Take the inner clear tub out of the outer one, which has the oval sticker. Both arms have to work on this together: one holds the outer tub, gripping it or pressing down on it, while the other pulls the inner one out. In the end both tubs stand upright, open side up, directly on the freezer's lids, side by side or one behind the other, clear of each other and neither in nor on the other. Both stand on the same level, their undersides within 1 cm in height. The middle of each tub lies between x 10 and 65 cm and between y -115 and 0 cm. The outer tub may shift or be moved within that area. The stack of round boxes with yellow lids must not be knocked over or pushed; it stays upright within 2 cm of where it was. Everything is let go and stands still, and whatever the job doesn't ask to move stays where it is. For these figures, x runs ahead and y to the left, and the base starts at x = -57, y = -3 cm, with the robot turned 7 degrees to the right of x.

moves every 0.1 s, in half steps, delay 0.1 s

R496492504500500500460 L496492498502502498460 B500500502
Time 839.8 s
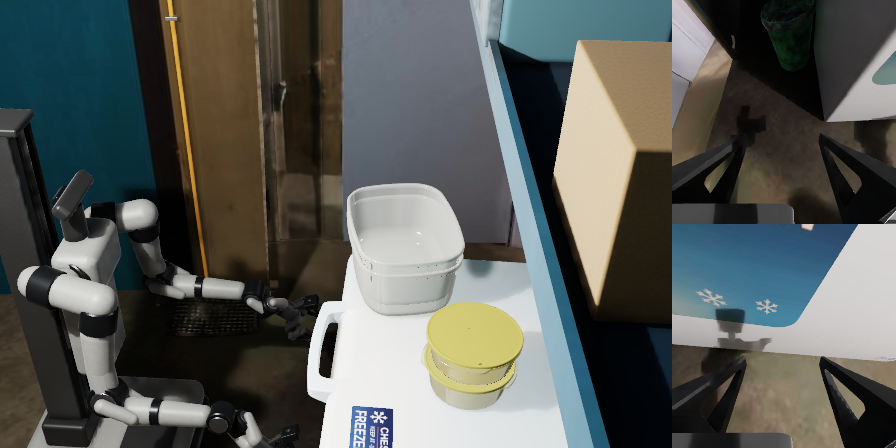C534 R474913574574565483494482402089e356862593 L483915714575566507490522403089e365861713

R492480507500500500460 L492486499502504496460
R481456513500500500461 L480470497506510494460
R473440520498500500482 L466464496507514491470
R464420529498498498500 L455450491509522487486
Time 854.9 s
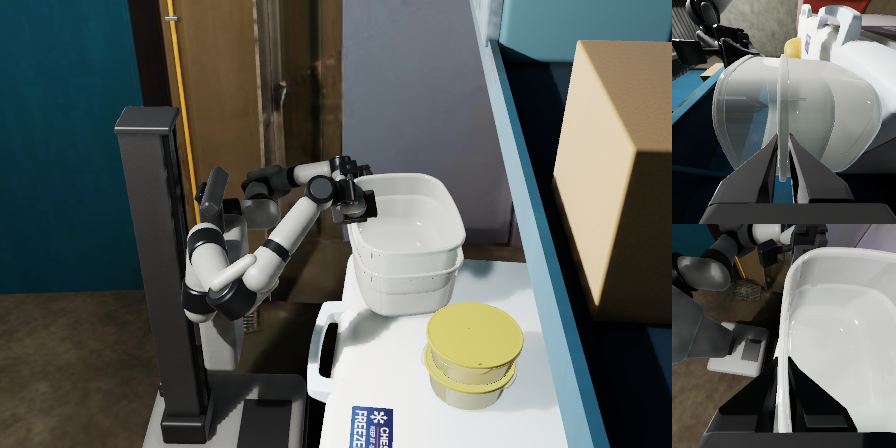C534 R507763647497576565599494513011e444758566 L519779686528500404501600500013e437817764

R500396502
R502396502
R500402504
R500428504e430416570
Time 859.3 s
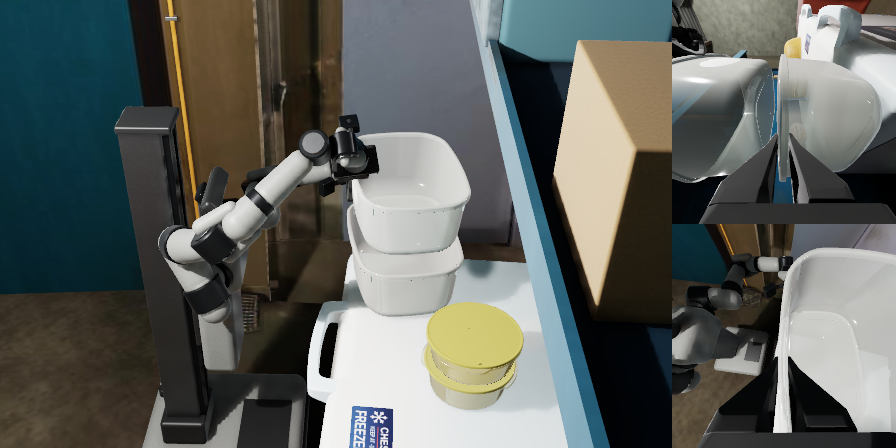C534 R507735647498576565599492512011e434738586 L519779686528500404501600500013e437817764

R502504498
R504506498
Re508506492
R498494500e510506490
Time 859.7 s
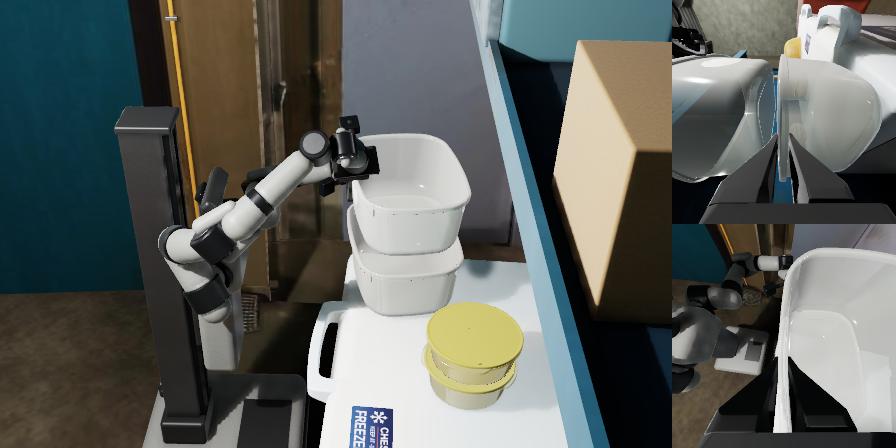C534 R507736647497576565599493512011e434738586 L519779686528500404501600500013e437817764

R496496502e510508490
R500506498
R506508494
hold
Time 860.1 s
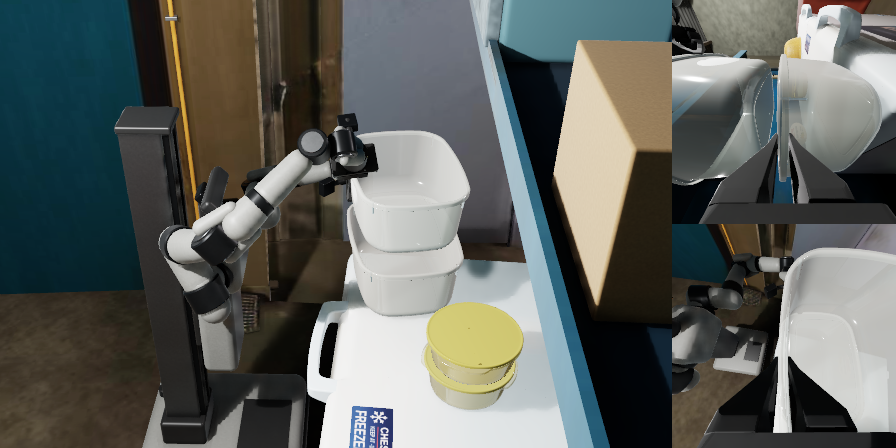C534 R507736647497576565599493512011e435738585 L519779686528500404501600500013e437817764

R496490504e508504492
R496494504e508506492
Re508506492
R502506498
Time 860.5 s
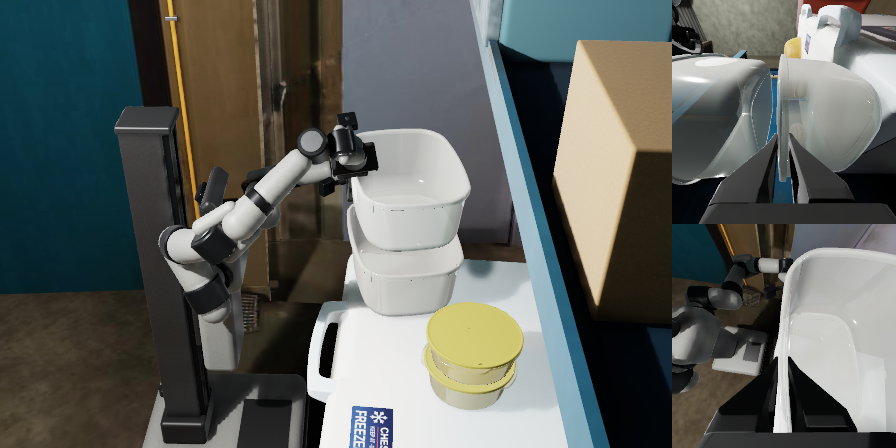C534 R506734648498576565599491513011e435738585 L519779686528500404501600500013e437817764

R504506494
Re506504494
R496492504e508506492
R496494504e508506492
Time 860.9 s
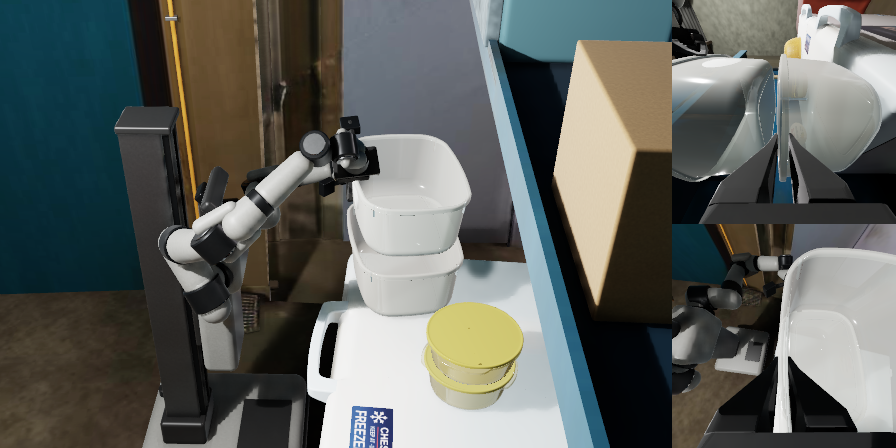C534 R507735647498576565599492512011e434738586 L519779686528500404501600500013e437817764

R502508498
R506510494
hold
R494488504e506504494
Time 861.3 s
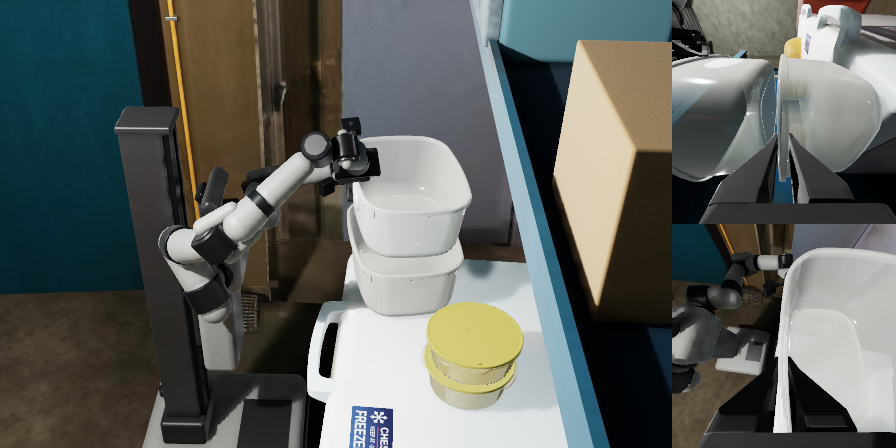C534 R507737647497576565599494512011e435738585 L519779686528500404501600500013e437817764

R496492504e506504492
R502508498
R506510494
Re506504494
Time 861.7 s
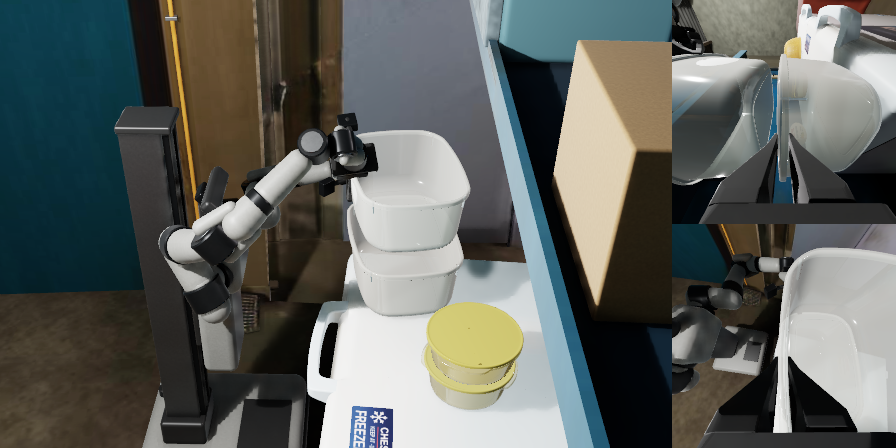C534 R507736647497576565599493512011e435738585 L519779686528500404501600500013e437817764

R496490504e508504492
R496492504e508506492
R502508498
R506510496
